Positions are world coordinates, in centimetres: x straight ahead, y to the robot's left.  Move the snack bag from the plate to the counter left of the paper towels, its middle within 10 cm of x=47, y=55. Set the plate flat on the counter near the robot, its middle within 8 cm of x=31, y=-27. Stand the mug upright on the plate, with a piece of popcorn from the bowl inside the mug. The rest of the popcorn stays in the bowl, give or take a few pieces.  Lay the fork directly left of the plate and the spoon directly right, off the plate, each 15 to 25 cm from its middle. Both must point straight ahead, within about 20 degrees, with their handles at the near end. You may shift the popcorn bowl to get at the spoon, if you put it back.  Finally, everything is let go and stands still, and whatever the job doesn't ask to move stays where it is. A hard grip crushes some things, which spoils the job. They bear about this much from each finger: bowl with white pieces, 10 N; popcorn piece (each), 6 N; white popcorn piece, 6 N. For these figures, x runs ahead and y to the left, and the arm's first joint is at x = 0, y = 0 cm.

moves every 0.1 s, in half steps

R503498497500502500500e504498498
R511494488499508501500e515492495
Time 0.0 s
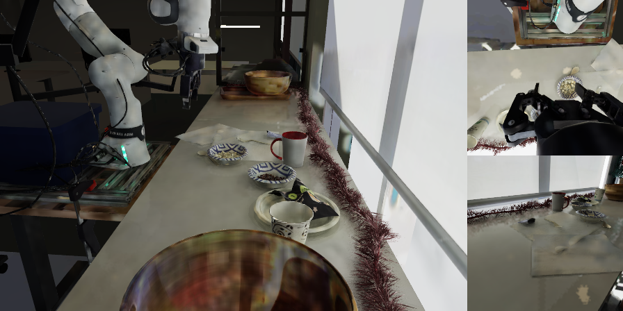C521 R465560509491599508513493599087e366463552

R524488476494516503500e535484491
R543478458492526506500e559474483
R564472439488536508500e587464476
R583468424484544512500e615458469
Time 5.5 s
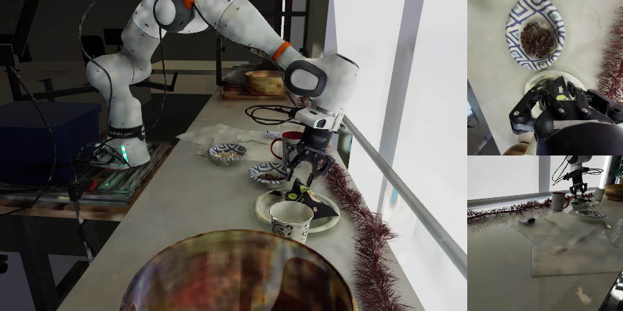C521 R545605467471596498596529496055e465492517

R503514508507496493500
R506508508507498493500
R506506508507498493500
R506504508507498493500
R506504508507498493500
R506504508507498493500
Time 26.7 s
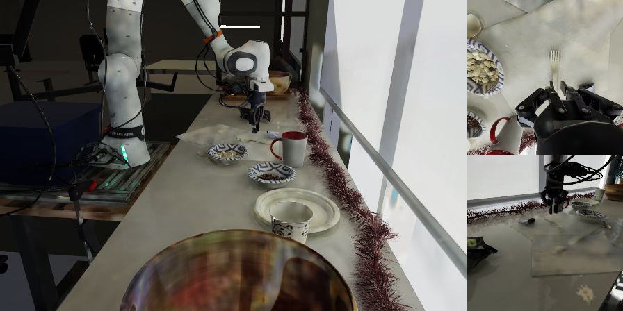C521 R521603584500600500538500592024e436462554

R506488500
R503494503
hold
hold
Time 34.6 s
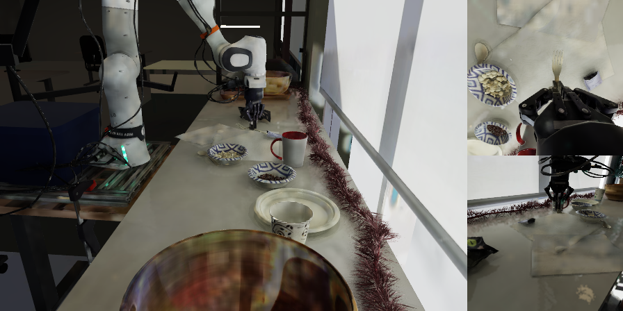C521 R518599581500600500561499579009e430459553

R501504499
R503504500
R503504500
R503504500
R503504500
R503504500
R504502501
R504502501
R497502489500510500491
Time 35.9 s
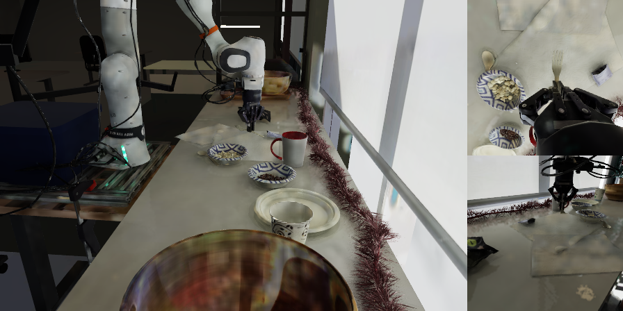C521 R515600575498600501573501569009e428458552

R468494452498558496491
R470494453498560496491
R471494452498560496491
R471494452500560494491
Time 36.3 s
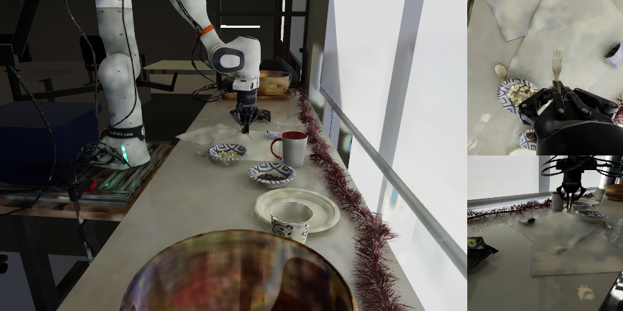C521 R509599567497600500589502546009e423457550

R472494453500560494491
R472496453500560494491
R472496453500560494491
R474494452498560493491
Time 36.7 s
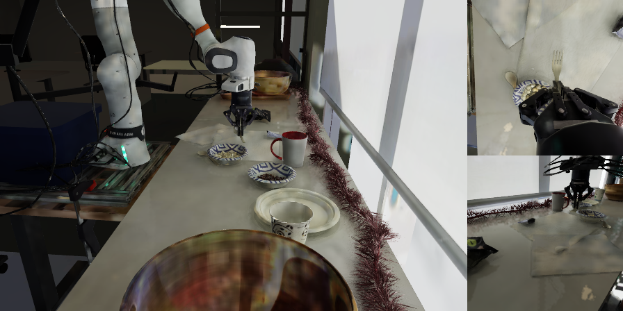C521 R504599559497600500598503519009e417456548

R474494452498560493491
R477494451498560493491
R477494451498560493491
R477494451498558493491
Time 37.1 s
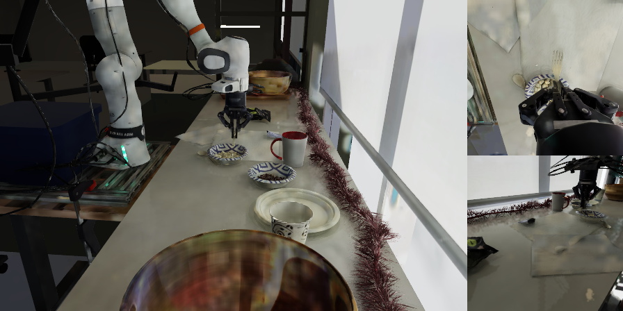C521 R499599551498600501600503491009e412455547

R475494450497558494491
R475494450497560494491
R476496449497560494491
R476496449497560494491
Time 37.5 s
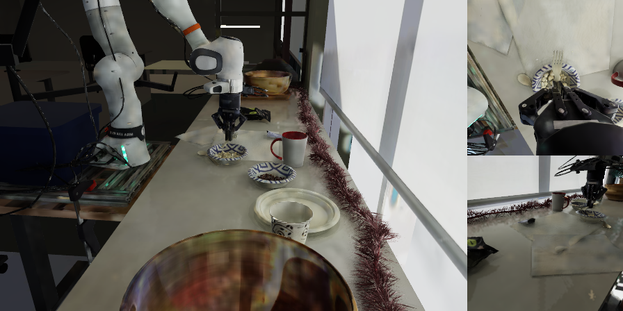C521 R494599544497600501593503463009e408454547

R478496447497558494491
R478496447497558494491
R479496446497558494491
R479496446495558493491
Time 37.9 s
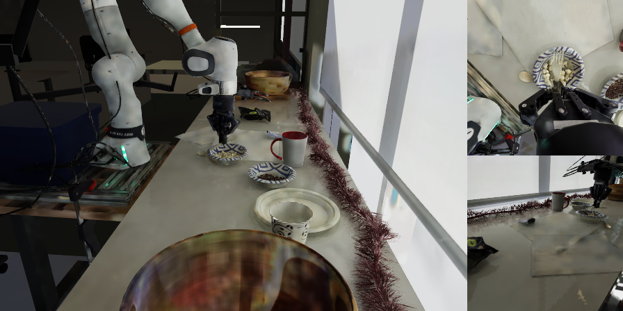C521 R489599536497600501579503439009e404454547

R481496447495560493491
R479496446495560493491
R479496446495558493491
R479494446495558493491
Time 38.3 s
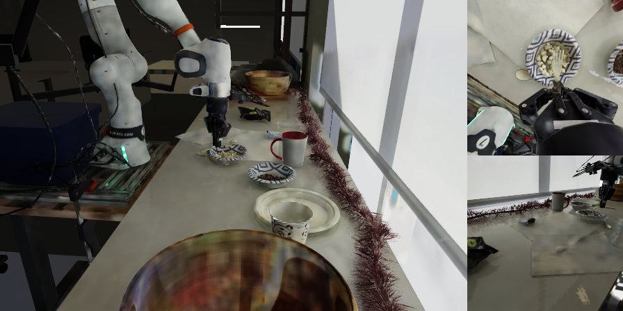C521 R484599529497600502558503419009e400454547

R479494443494558495491
R479494443494558495491
R479494443494558495491
R482500446494558495491
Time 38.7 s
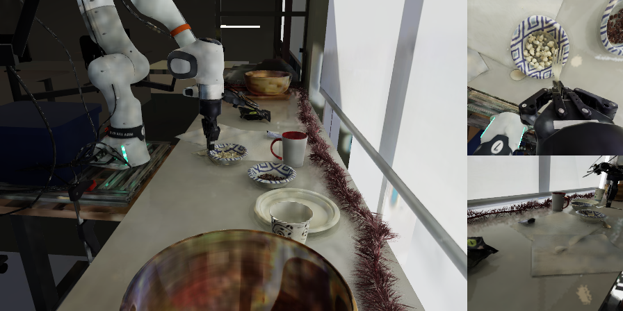C521 R479599521498600502533503406009e398454548

R485504448494558495491
R488522454494558495491
R493538461494558497491
R499536472494542497491
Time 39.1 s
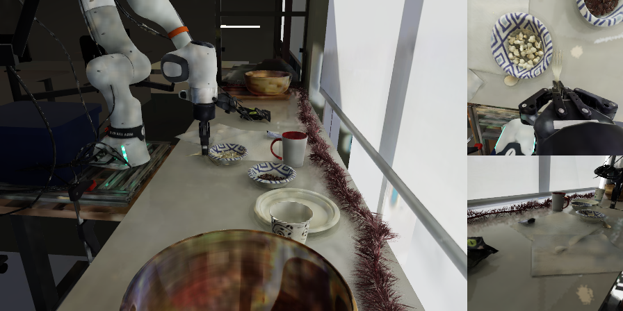C521 R475602515499600502506502400009e398454549

R508542483496528499491e569500490
R515544489496518499490e576502488
R518544495497514497490
R520538496497512497490
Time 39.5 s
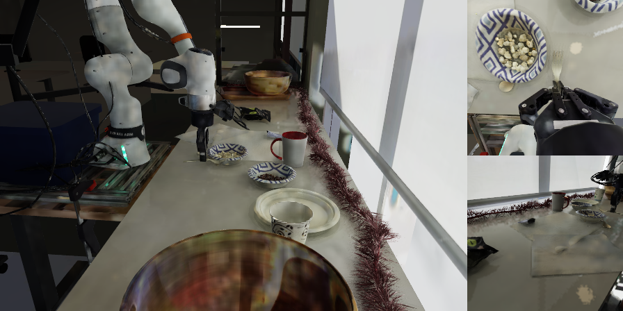C521 R474607514499600501498501400009e405454548

R520534499497510497490
R520530499497508497490
R523526499497506497490
R523526499
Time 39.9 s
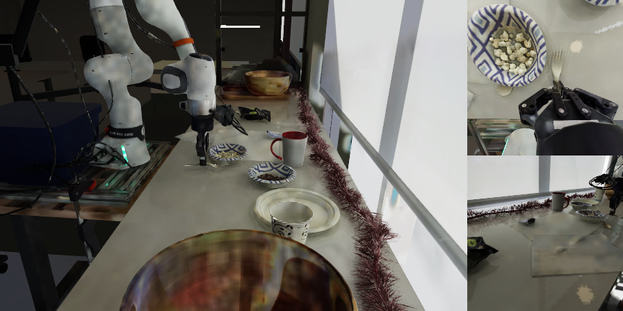C521 R473610514499600501495501400009e410454546

R523526499
R522522496
R522518496
R522512496
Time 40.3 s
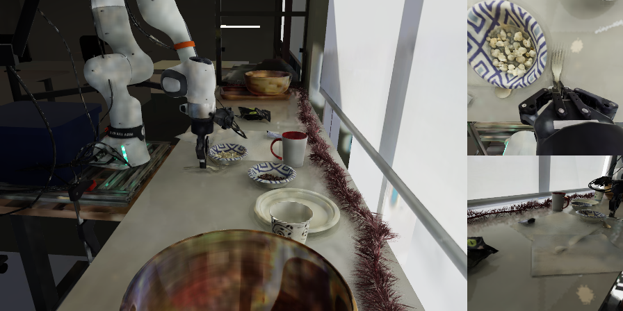C521 R473613515499600501495501400009e413455544

R524508495
R524506495
R524504495
R524504495
R524504495
R524504495
R524504495
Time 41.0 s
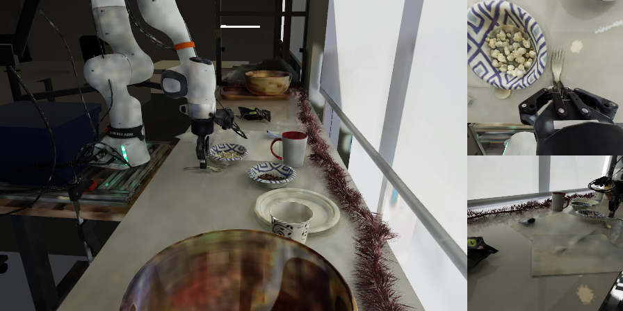C521 R474613514499600500495500400009e414455543

R522504496
R517504496
R510504498
R507502498
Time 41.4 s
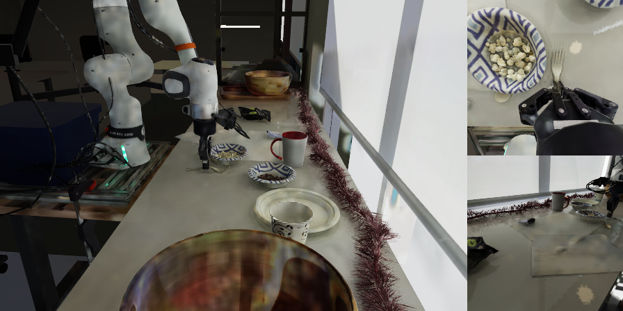C521 R476614514500600500494500400009e415455543

R504502498
hold
hold
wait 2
R503500500500500500518
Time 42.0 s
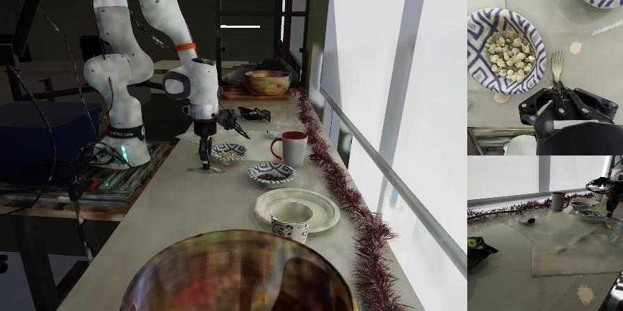C521 R476614514500600500494500400009e416455542

R503500500500500500518
R500500500500500500518
R500500500500500500509
hold
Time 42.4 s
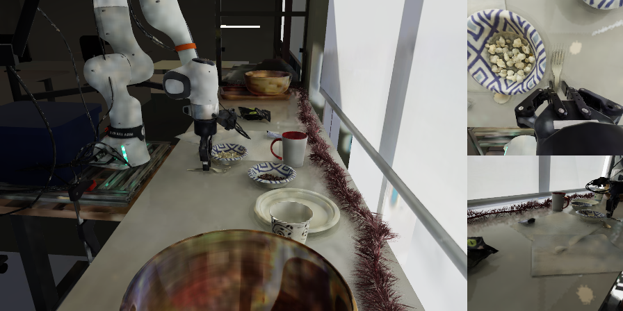C521 R476614514500600500494500400028e415455543

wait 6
R500478500
R500456500
R499434504500494500500
R495416512503490500500
R493426523504474498500
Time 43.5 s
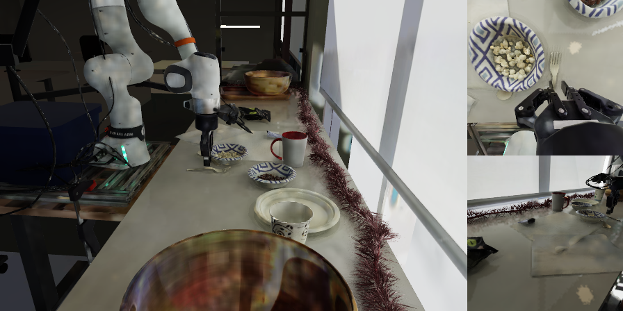C521 R477608513499600499496499400028e410454546

R489442533507458498500e412498561
R483462542507448498500e430500544
R478478548508444500500
R475486551508442500500
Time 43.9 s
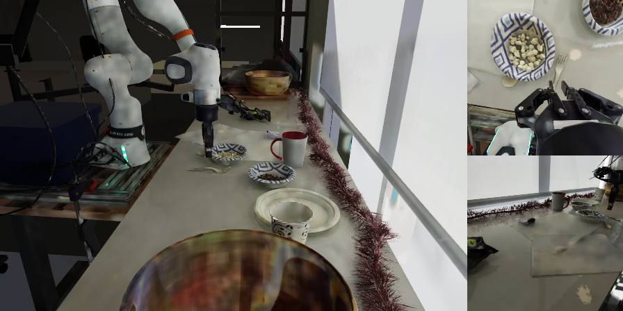C521 R477603517500600500520500402028e402454551

R475490553510442498500
R478490553511442499517
R478490551511442499517
R480490549511440499514
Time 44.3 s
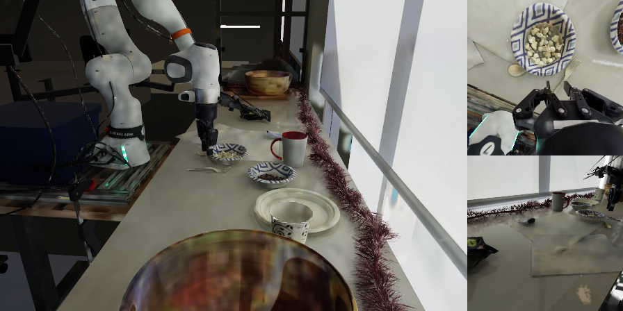C521 R476603522499600501547502412042e400454551

R480490549514440499500
R480490549514440499500
R480490549514442499500
R480490549513442501500
